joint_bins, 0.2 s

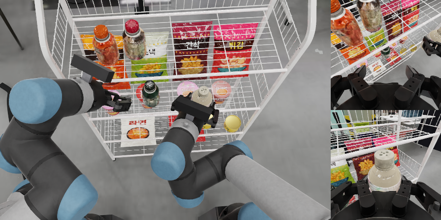R joints -156 -102 150 -187 -135 32, 357 -135 498, 77 -43 -47, -48 -88 0, 55. L joints -229 -132 130 -123 -82 -12, 345 114 597, 47 -33 -82, -56 -83 1, 85. Camera -13 -1 1238, 42 -3 -91, -7 -100 0

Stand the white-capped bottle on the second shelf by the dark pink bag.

133 174 127 85 126 131 46 130 155 87 166 130 99 255
